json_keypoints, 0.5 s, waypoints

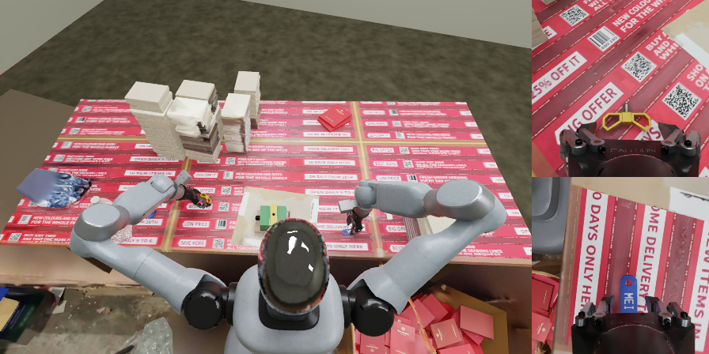R 376 -288 23, 0 0 -100, 99 13 0, 46. L 521 358 12, 34 -36 -87, -73 -68 0, 87. Camera -154 36 1192, 56 3 -83, 3 -100 -2
{"right": {"points": [375.9, -288.1, 142.9, 343.4, -292.2, 22.8, 409.0, -283.3, 23.0]}, "left": {"points": [480.8, 401.1, 116.2, 482.5, 321.2, 12.0, 560.3, 394.1, 11.9]}}

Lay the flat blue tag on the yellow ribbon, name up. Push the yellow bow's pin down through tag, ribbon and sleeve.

{"right": {"points": [376.2, -287.1, 131.2, 343.8, -291.6, 11.1, 409.1, -282.5, 11.3]}, "left": {"points": [481.8, 400.3, 116.2, 483.9, 320.7, 12.1, 561.0, 392.9, 12.0]}}
